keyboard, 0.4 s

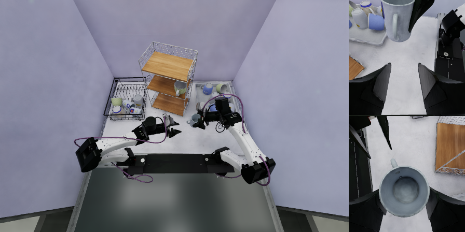R 124 714 378, -86 47 20, 21 -3 98, 63. L 21 736 338, 96 13 24, 24 2 -97, 49. Camera 956, -1 87 50, 100 1 0

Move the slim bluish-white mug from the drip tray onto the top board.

R> w1 x41
